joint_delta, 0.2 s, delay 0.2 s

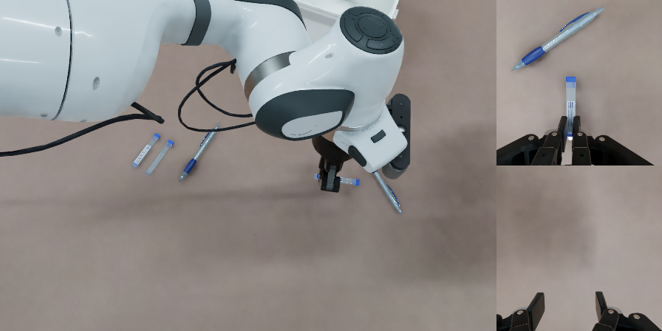R joints 37 -3 -31 -147 -1 143 -92, 440 -486 120, -1 -1 -100, 99 15 -1, 61. L joints -44 59 -29 -69 26 121 25, 347 -141 37, -3 -1 -100, -99 15 3, 10. Camera 0 -3 799, 43 -1 -90, 0 -100 1

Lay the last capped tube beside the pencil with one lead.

R499492500495499500501499 L484523516525517502503499
